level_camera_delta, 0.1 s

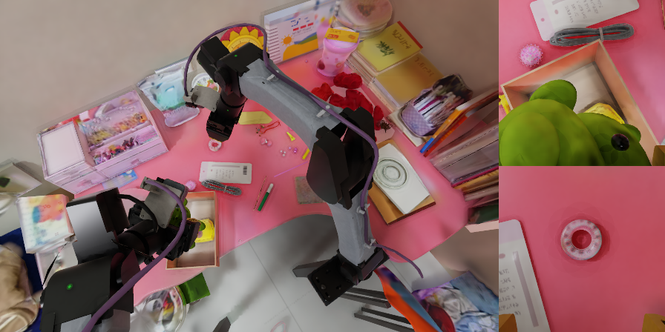R -76 572 371, -30 95 7, 28 2 96, 56. L -150 518 114, 24 80 54, 93 -2 -38, 64. Camera 702, 0 92 40, 100 0 0

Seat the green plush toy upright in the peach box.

R493534508501498497501 L500493502502501501494
